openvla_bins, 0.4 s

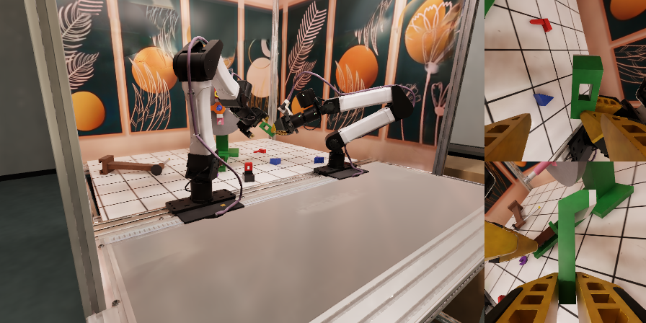R 137 -130 1138, -86 36 36, 46 23 86, 13. L 69 -141 1113, 46 31 83, 65 -76 -8, 65. Camera 328, 0 -96 -26

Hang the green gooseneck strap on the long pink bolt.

128 128 128 128 128 128 0 132 126 136 132 126 127 180
